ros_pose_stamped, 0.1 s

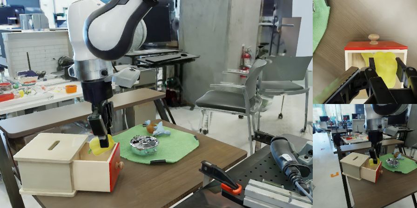R 581 269 135, -9 -6 -99, -70 72 2, 36. Camera -2 617 448, 71 -64 -30, -67 -74 0
pose: {position: {x: 0.5806, y: 0.2687, z: 0.1353}, orientation: {x: 0.376, y: -0.925, z: 0.011, w: 0.055}}
gripper: {position: 0.0357}

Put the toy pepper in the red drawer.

pose: {position: {x: 0.5988, y: 0.2755, z: 0.1163}, orientation: {x: 0.376, y: -0.925, z: 0.017, w: 0.042}}
gripper: {position: 0.0000}
